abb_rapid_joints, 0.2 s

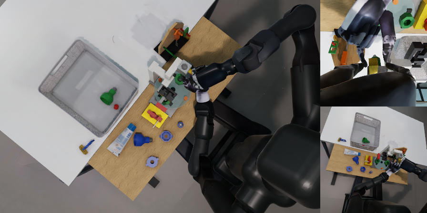R joints -75 -64 59 -37 -40 -10 30, 392 -125 254, 51 0 -86, -1 100 0, 37, tips -30 92 161, -35 147 176, -32 94 110, -52 98 108, -68 101 103. L joints -31 -10 -51 14 -139 -7 -21, 433 -120 218, 55 32 77, 50 -87 0, 45, tips -7 105 161, -6 172 167, 9 105 109, 27 109 111, 48 115 108. Camera 356 140 1351, 6 -8 -99, -81 -59 0
T_ROB_R: MoveAbsJ [-75.5,-63.7,59.2,-37.1,-40.0,-9.8,30.0], vmax, fine, tool0;
T_ROB_R: g_MoveTo 37.1;
T_ROB_R: Set_thumb [-30.5,91.7,161.4];
T_ROB_R: Set_index [-34.6,147.3,176.4];
T_ROB_R: Set_middle [-31.9,93.9,110.4];
T_ROB_R: Set_ring [-51.7,97.7,107.6];
T_ROB_R: Set_little [-67.6,101.1,103.0];
T_ROB_L: MoveAbsJ [-30.8,-9.8,-50.5,14.4,-138.7,-7.2,-21.3], vmax, fine, tool0;
T_ROB_L: g_MoveTo 45.0;
T_ROB_L: Set_thumb [-6.8,104.7,160.9];
T_ROB_L: Set_index [-5.8,172.5,166.8];
T_ROB_L: Set_middle [9.1,105.5,109.0];
T_ROB_L: Set_ring [27.3,109.5,110.8];
T_ROB_L: Set_little [47.8,115.2,108.0];

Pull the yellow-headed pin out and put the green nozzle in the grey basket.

T_ROB_R: g_MoveTo 31.1;
T_ROB_R: Set_thumb [-30.5,91.6,161.5];
T_ROB_R: Set_index [-34.6,147.4,176.4];
T_ROB_L: MoveAbsJ [-30.7,-9.6,-50.5,13.8,-138.9,-7.6,-20.6], vmax, fine, tool0;
T_ROB_L: g_MoveTo 38.5;
T_ROB_L: Set_thumb [-6.8,104.6,160.9];
T_ROB_L: Set_index [-5.7,171.2,166.9];
